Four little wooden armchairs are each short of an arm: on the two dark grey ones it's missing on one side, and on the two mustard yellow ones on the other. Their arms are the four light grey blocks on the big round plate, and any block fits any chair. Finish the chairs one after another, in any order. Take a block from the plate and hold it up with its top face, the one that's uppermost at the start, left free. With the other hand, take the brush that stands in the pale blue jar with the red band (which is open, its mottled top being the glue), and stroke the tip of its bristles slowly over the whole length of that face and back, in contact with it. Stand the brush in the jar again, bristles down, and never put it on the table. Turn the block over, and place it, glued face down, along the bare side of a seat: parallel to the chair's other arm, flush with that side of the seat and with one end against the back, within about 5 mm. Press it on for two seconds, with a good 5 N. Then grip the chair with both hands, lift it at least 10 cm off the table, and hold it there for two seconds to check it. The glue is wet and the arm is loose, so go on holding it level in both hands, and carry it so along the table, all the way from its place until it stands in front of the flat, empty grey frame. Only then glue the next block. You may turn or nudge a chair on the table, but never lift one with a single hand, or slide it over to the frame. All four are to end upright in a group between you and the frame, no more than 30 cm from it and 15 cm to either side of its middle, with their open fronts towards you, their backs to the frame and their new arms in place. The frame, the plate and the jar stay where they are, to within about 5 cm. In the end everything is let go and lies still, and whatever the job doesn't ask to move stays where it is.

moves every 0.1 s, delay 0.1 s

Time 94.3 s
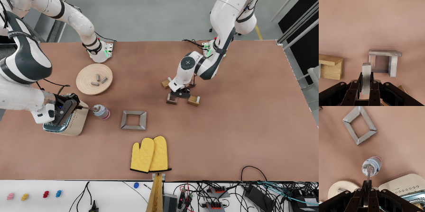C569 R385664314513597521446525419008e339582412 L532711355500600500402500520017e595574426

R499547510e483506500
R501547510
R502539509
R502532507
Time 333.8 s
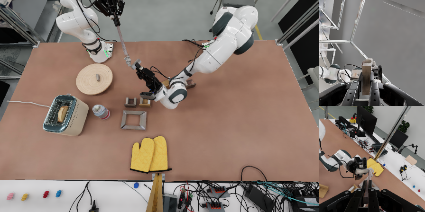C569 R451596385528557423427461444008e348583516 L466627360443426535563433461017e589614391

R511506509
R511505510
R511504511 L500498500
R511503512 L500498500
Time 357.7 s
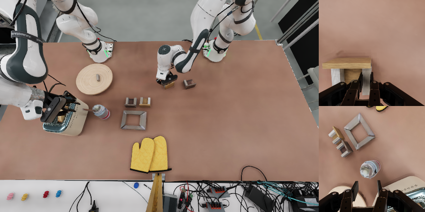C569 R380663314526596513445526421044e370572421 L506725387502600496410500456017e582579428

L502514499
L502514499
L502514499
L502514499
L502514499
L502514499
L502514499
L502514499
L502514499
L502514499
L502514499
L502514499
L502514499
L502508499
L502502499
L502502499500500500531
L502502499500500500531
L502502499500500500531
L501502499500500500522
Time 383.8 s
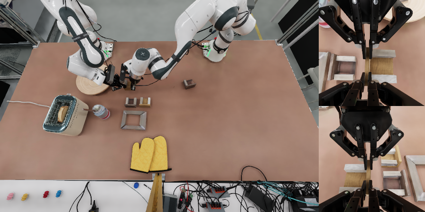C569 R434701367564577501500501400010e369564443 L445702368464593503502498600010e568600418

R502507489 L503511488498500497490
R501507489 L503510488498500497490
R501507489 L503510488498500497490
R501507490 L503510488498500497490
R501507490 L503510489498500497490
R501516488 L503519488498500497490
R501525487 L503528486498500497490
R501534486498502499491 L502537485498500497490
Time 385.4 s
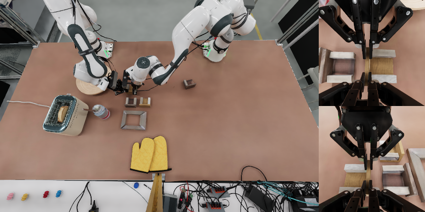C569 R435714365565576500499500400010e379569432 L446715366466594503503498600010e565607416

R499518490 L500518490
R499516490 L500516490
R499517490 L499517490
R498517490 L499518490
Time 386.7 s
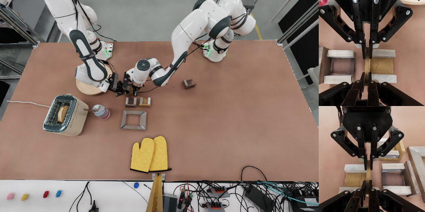C569 R435718365567574499499500400010e381571428 L446719365466594503503498600010e564609415

R498513492 L499512492
R498509492 L498512493
R498505492 L498512493
R497505492 L498512493
R497505493 L498512493
R498503495499501501517 L498508496498500499516
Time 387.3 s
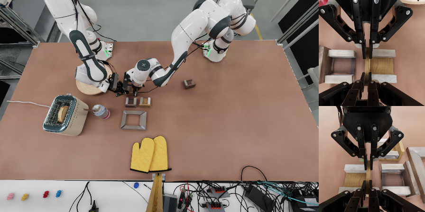C569 R435718364567574499499499400010e381571428 L446719365466594503503498600010e564609415

R498501498500501501517 L499503498498500499516
R498500498500501501535 L499501498498500499534
R498498497500501502524 L498499501499500499526
R495491496499501502518 L496491506500501500518
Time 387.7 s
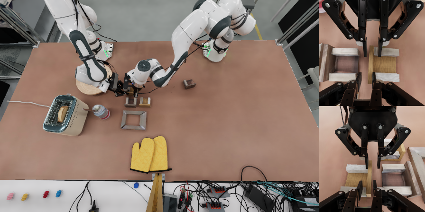C569 R435718365567574499499500400032e381571428 L447719362467594501503500600030e564609415

R493484495499501502507 L497484508500501500509
R488476495 L499476509
R484469495 L503469510
R485470496 L504474511
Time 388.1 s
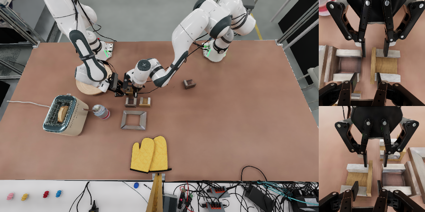C569 R434717365567574500501499400044e380570429 L446716361465594500502501600044e564608415

R488474497500503501500 L507483513502501498500
R491480499500503501500 L508492515502501497500
R492486499501503501500 L508498516502501497500
R493489498501503501500 L507499516503501497500
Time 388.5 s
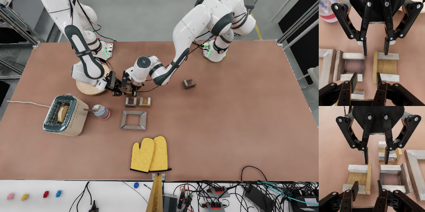C569 R433713364567574499501498400044e377568432 L446711360465594499503502600044e565606416

R493490497501503502500 L506499516502501497500
R494489497501503501500 L505497514502501498500
R496491498 L503496511
R498494500 L502496507
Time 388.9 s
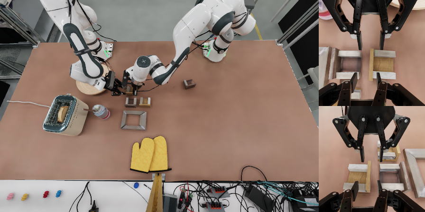C569 R431711364567575499500499400044e376568433 L447711363466594501504501600044e565605416

R499498501 L501498503
hold
R501503500 L500502498
R501503500 L499502497
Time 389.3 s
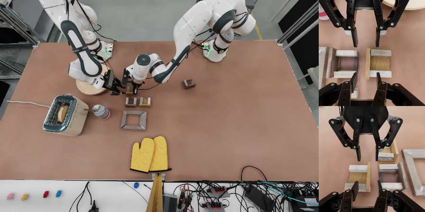C569 R431709364567574498498499400044e375567435 L448710365467594501504500600044e566603417

R501503499 L499502497
R501503499 L498501497
R501503499 L498501498
R500503498 L497501499
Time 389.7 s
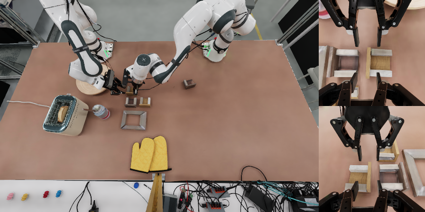C569 R431710364567575498498499400044e375567435 L448710364467595501504500600044e566603417

R500503498 L497501499
R500503498 L497501499
R500503498 L497502499
R500503498 L498502499
R500503499 L498502499
R501503499 L498501498
R501502498 L497500498
R501501498 L497500498
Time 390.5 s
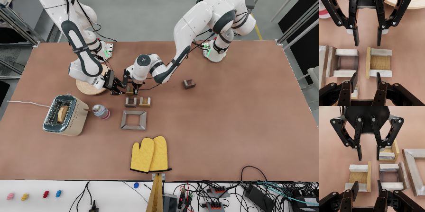C569 R431710365566575498498499400044e375567434 L448711364467595501504500600044e566603417

R501500497 L497500499
R501500497 L498500499
R501500498
hold
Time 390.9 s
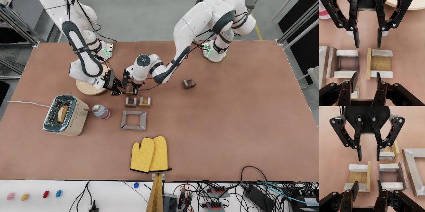C569 R431710364566575498498499400044e375567434 L448711364467594501503500600044e566604417

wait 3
R498495501 L503488501
R496490501 L505475500
R494485501 L509461501502500501500
R493480501 L513450502505500501500
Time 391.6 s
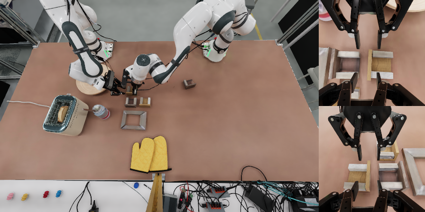C569 R430711364566575499499499400044e375567434 L447709363466594501503501600044e566603416

R493476502 L518447504508500501500
R491468504 L519447506515500504500
R487461506 L519450508520500508500
R481458511499500498500 L517457509524501511500
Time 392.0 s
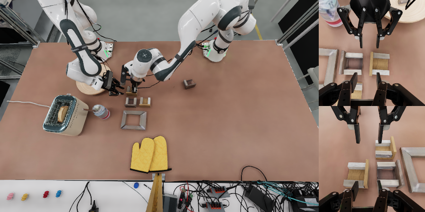C569 R428708362564576499499500400044e373566436 L449694362464593506502494600044e571598416

R475458516499500498500 L515463508526501512500
R469464523500499499504 L512468509526501512500
R465470527500498499500 L507469509526500512500
R464478530500497500508 L503469510526500513500
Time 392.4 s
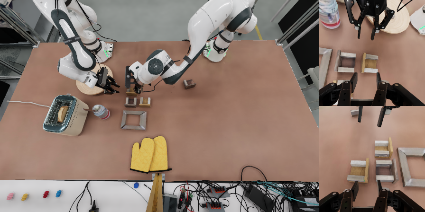C569 R421700362563578500501499400046e366564442 L454684361455585527502471596044e579595410

R464484531500497500500 L500470509526500514500
R465488531501497500507 L498472508527500515500
R466491531501497501500 L498472506527500515500
R466491530500497501505 L498472505527500516500
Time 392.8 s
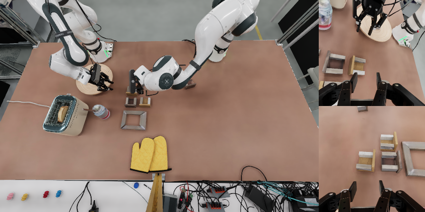C569 R410698368560580503504500400054e359562449 L457676362446571546505448586044e584597404

R467491529500497501500 L497470505526500516500
R468490529500496500506 L497469505526500516500
R468490529500496500500 L497468505526500516500
R468490529499497500506 L497467505527500516500
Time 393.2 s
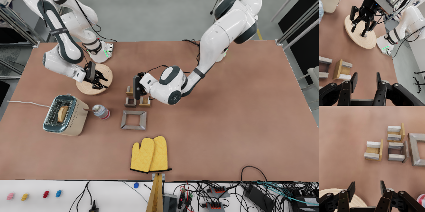C569 R399699374557582506509502400059e355562453 L459669362438551560510430570044e588602398

R469491528499497501500 L497467504527499516500
R469491529499497501506 L497467503527499516500
R470491529499497501500 L498467503527498516500
R470491528499497501507 L498466503527498516500
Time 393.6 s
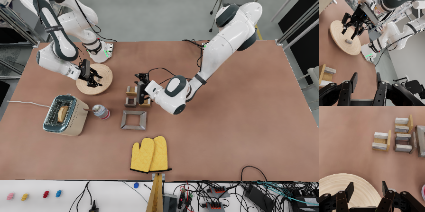C569 R388700379553584510513503401065e352562458 L460661362433527569519416551044e591609393

R471492528499497501500 L499465502527498515500
R471492527499497501506 L500465502528499515500
R471492527498497501500 L500465502528499514500
R471492527498496501506 L500465501528499514500
